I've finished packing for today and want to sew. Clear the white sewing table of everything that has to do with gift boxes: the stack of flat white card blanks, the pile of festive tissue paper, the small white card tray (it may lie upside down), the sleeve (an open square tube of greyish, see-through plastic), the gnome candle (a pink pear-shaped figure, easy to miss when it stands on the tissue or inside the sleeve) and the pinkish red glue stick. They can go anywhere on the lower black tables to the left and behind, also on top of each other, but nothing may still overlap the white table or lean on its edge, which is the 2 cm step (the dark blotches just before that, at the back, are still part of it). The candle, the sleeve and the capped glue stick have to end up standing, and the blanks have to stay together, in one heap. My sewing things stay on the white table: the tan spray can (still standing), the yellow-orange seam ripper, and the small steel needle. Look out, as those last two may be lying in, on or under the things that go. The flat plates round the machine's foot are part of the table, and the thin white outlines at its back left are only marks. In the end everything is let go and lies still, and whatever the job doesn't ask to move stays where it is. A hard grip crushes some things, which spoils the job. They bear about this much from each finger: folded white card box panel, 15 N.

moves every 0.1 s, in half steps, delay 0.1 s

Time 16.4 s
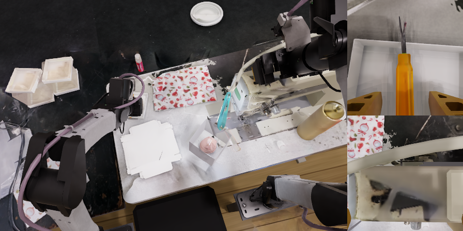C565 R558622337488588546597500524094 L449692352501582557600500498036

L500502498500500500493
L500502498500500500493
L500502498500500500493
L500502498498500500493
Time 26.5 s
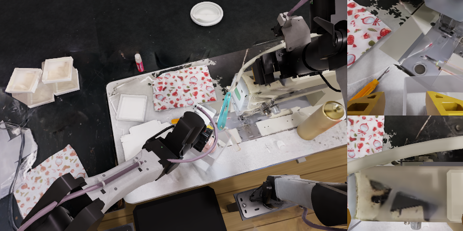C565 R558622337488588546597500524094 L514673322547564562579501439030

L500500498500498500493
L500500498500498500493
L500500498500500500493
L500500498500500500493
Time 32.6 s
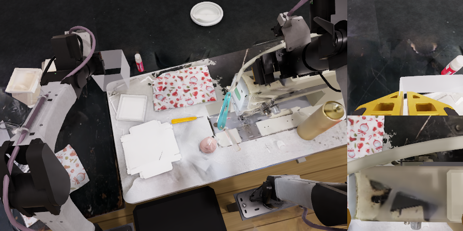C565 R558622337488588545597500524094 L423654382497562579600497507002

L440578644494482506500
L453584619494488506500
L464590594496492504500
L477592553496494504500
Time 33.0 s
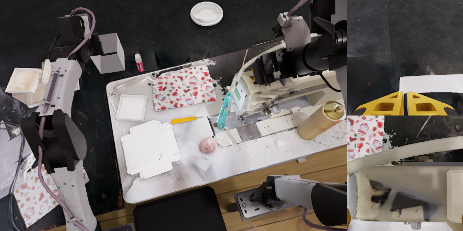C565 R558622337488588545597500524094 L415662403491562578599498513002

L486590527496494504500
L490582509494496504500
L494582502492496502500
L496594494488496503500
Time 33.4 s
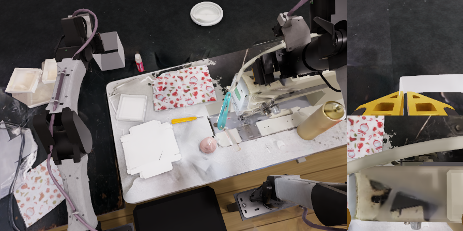C565 R558622337488588545597500524094 L414666407490560580599498514002

L494596494488496503500
L496586492486496503500
L496572492488496503500
L496568494488496503500
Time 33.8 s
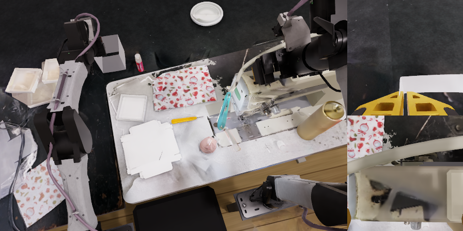C565 R558622337488588545597500524094 L414670407490560579599499514002

L496568494488496503500
L496568494488496503500
L496568494488496501500
L498562494490498501500
L500548494492498500500
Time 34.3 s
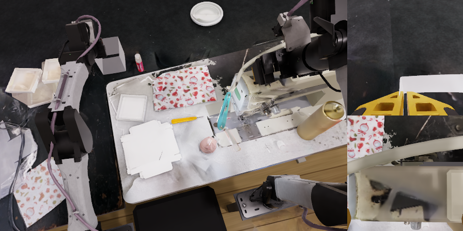C565 R558622337488588545597500524094 L414677407488563576599500515002

L500522496
L502500500
L502494502
L502496502
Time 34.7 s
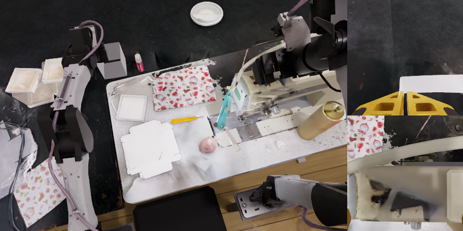C565 R558622337488588545597500524094 L413679406488564576599500516002

L502494502
L502496502
L502496502
L502494502
L502496502
L502496502
L500496500
L500496502502500500531
L500496502500500500531
L500496500500502500517
hold
L504472498
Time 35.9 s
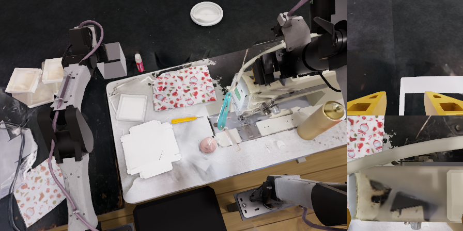C565 R558622337488588545597500524094 L413679406487564576599500516032

L506448496
L507418484
L508394473508502500500
L511392447504502500500
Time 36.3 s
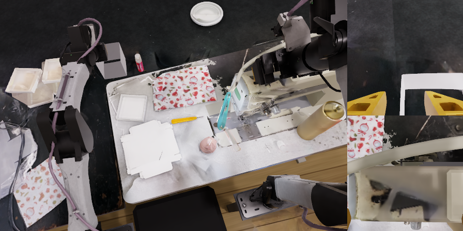C565 R558622337488588545597500524094 L413677404487567573599501517032

L514382429
L516388427504504500500
L524424424496506500500
L533462420484510499500
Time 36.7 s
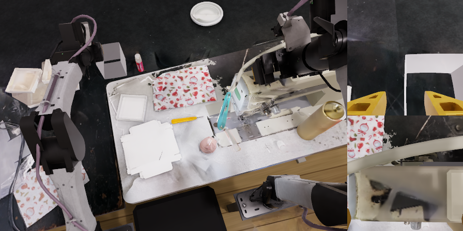C565 R558622337488588545597500524094 L414664394487567573599501517032

L539490416476512499500
L543498417474516500500
L543494417474516500500
L541486419476516497500
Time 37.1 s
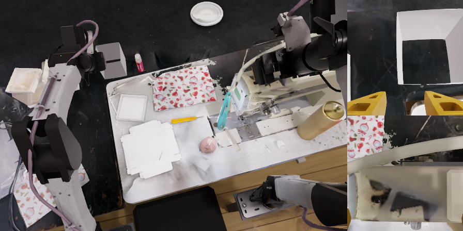C565 R558622337488588545597500524094 L420669379491582557599503511032

L543484419478516497496
L545488419478518497500
L545490419476518495500
L545494419476518495500
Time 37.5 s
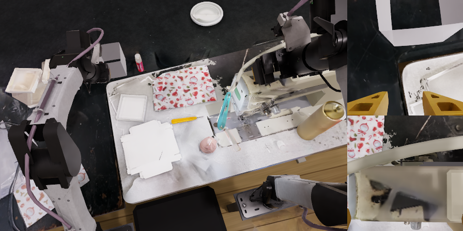C565 R558622337488588545597500524094 L426673366495591542600504505028

L543494421476516495500
L542492425480516495500
L533486444488512495500
L529484450490510495500
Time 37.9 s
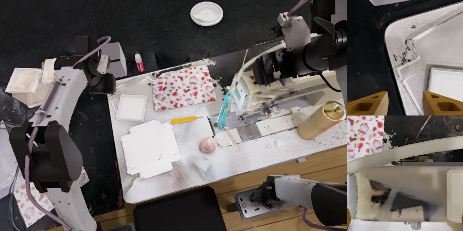C565 R558622337488588545597500524094 L430676357497595530600503499028

L525482454490510497500
L525484454490510497500
L524482461494510496500
L520480465496508494500
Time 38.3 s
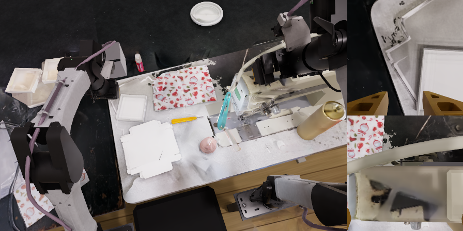C565 R558622337488588545597500524094 L433677352498597523600503496028

L516478467496506494500
L514476473498506496500
L516478473498506496500
L516478471498506496500
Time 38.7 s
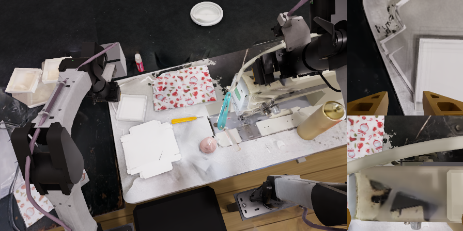C565 R558622337488588545597500524094 L434678350499598520600502495028

L516480469496506496500
L514478473498506496500
L513476479500506496500
L511476481502504496500
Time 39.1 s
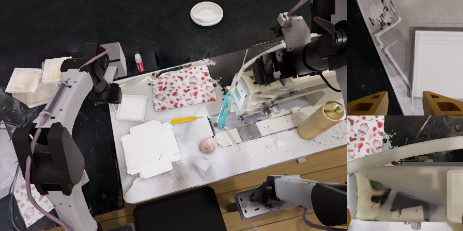C565 R558622337488588545597500524094 L434678348499598518600502494028

L511474481502504496500
L511474483502504496500
L511474483502504496500
L509478489504504496500
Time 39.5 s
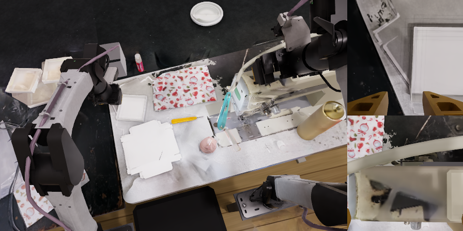C565 R558622337488588545597500524094 L435676347500598518600502493028

L506488494
L502498496
L502504498
L500504498
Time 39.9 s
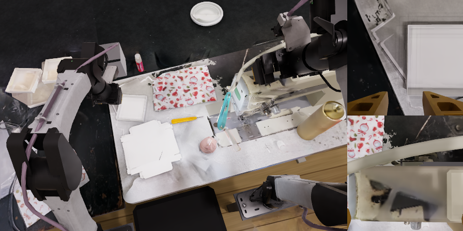C565 R558622337488588545597500524094 L436675346501598519600500492028

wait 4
L500522506
L503542510
L503566518500502500495
L505586520496504500495
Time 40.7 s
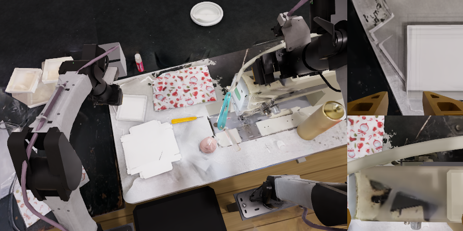C565 R558622337488588545597500524094 L436677347501598521600501492026

L505594512494504500500
L504598504490502501500
L502580498492500500500
L502564502494500500500
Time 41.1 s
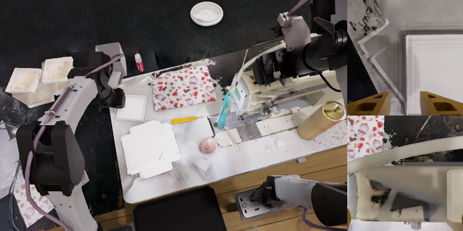C565 R558622337488588545597500524094 L436688349501598521600501490024

L500548500494500500500
L500540500494500500500
L500534500
L502534500
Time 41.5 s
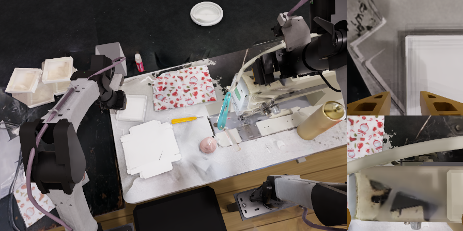C565 R558622337488588545597500524094 L436689349501598520600501490024

L502534500
L500534500
L500528498
L500516500
L500504502
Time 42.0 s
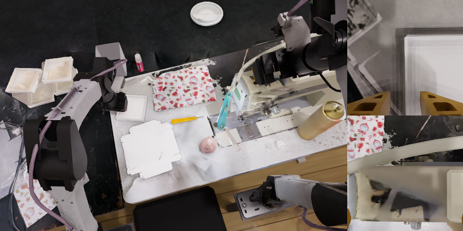C565 R558622337488588545597500524094 L436694348501598518600500490024

hold
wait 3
L500498502500500500495
L500500502500500500495
L500500502500500500495
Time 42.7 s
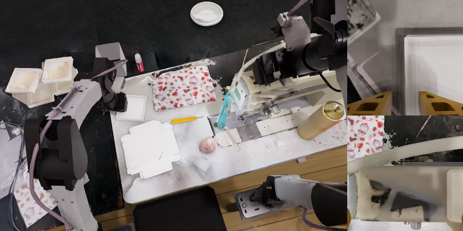C565 R558622337488588545597500524094 L436694349501598518600500490020

L500498502500500500495
L500498502500500500495
L498498502500500500495
L498498502500500500495
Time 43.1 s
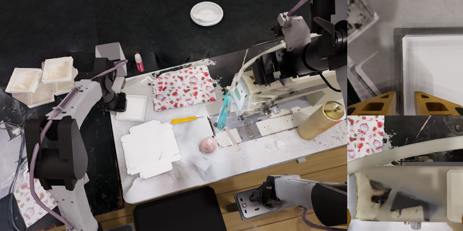C565 R558622337488588545597500524094 L437694349502598518599500490012

L498498502502500500495
L498498504502500500495
hold
hold
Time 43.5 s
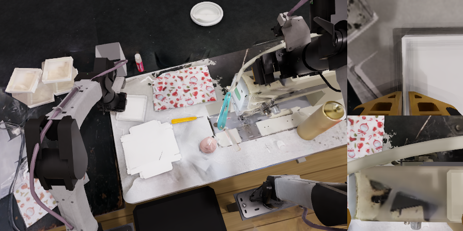C565 R558622337488588545597500524094 L437694349502598518599500490003

hold
hold
hold
hold
hold
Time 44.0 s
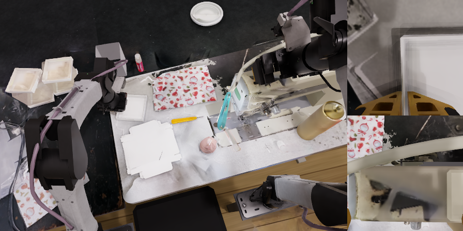C565 R558622337488588545597500524094 L437694349502598518599500490003

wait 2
L500484500
L500470498
L496448492
L491430487
L489414483
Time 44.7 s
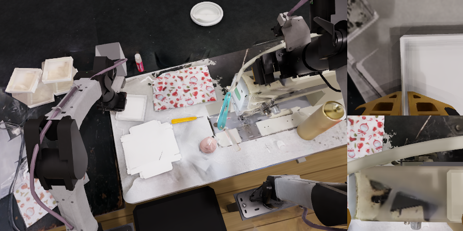C565 R558622337488588545597500524094 L437692346502599513599500489003

L485398485508500500500
L483400491512498499500
L484414497514498499500
L488440497510498499500
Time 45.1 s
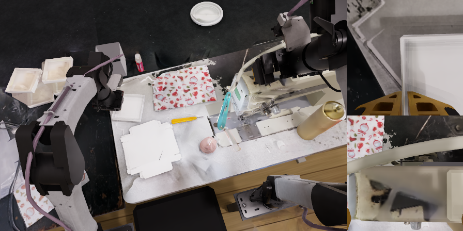C565 R558622337488588545597500524094 L436683345502599515599500489003

L490456495506498500500
L492460496506498500500
L492460498508498500500
L492460498508498500500
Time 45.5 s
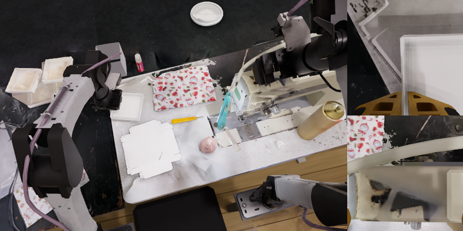C565 R558622337488588545597500524094 L436682345502599515599500489003

L492460498508498500500
L492466498506498500500
L496478500
L498492500
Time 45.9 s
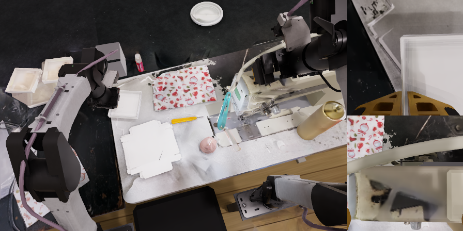C565 R558622337488588545597500524094 L435678345502598518599500490003

hold
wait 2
L493502476500496500500
L483502455500492500500
L466506408498484500500
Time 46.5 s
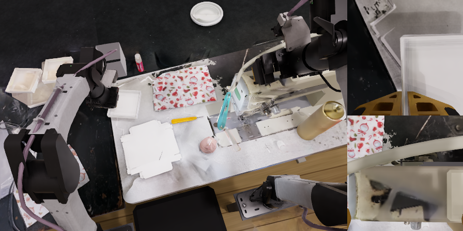C565 R558622337488588545597500524094 L434677342501598519600500490003

L453512377498478500500
L445520353496474500500
L443522347496470500500
L443524345496470500500
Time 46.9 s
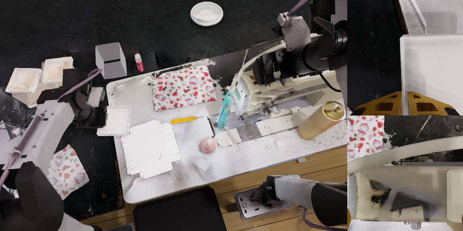C565 R558622337488588545597500524094 L425675320499598520600500502003

L445526345496470500500
L447530347496472498500
L451536349496474498500
L465560352494482498500
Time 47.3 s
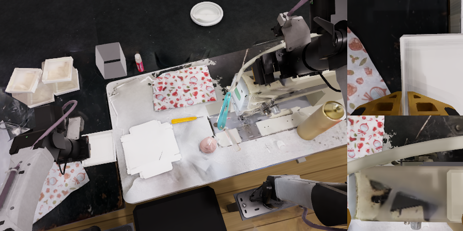C565 R558622337488588545597500524094 L414676295495598522598501521003

L481580353492490498500
L499598384492500496500
L507602417494506496500
L513592451492508494500
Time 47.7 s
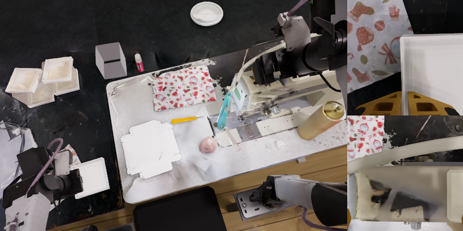C565 R558622337488588545597500524094 L410687276492597522596502528003

L516582467490506493500
L515562481492504492500
L517556479491502490500
L517542479492502492500
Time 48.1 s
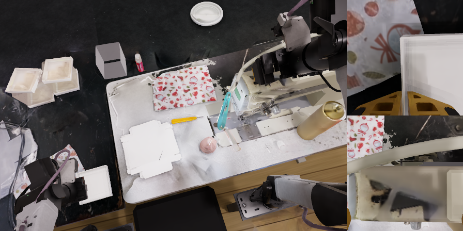C565 R558622337488588545597500524094 L411695274492597522597502526003

L517534479492502492500
L515530481492502492500
L515528483492502492500
L515528483492502492500
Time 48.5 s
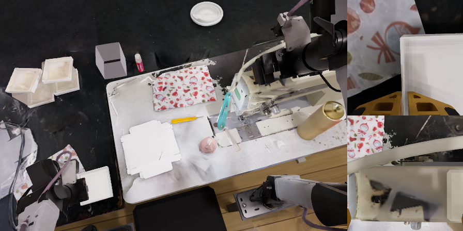C565 R558622337488588545597500524094 L411695274492597521597502525003

L515528483492500492500
L513520485494500494500
L508510492
L504504498
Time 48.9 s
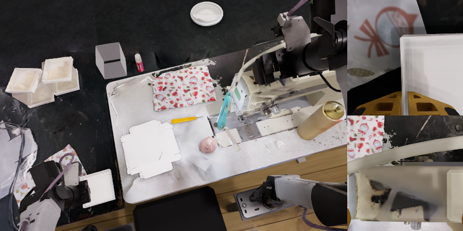C565 R558622337488588545597500524094 L412698271495598518597500525003

hold
hold
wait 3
L500500500500500500519
L500502500500500500520
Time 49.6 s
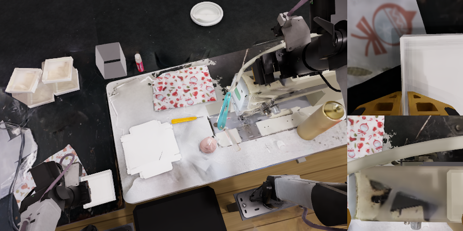C565 R558622337488588545597500524094 L413699271495598518597500525016

L500502500500500500510
hold
L500472500
L500446500
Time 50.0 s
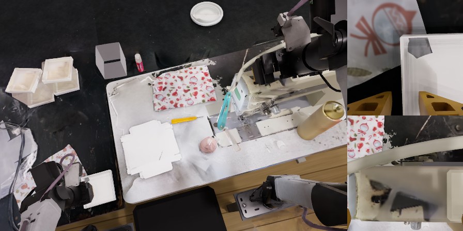C565 R558622337488588545597500524094 L413699271496598517597500525022

L511408517504504502500
L519378545510510507500
L560390567512520507500
L595412578510526505500
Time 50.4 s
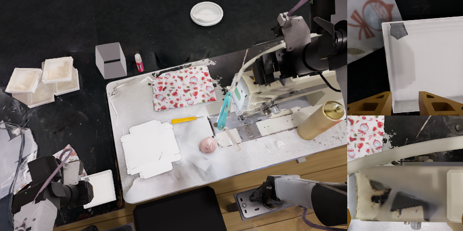C565 R558622337488588545597500524094 L423684275500599516599498511022

L621434577506526504500
L627444575504522504500
L632456570504520504500
L636466568506520504500
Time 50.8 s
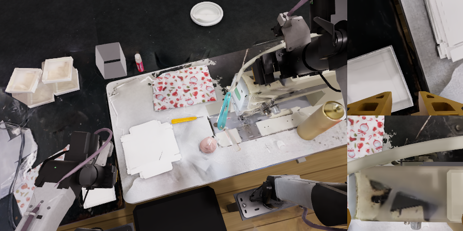C565 R558622337488588545597500524094 L447678286504599515599498487022

L638478566506520504500
L638484568508522504500
L618486559510518503500
L599488552510516501500
